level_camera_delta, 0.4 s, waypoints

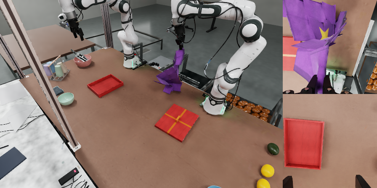R -524 498 1313, 7 99 9, -77 0 64, 90. L 313 514 1176, 21 96 -16, 58 1 82, 11. Camera 972, 0 64 76, 100 0 0

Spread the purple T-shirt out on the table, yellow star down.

L530410570495473488489
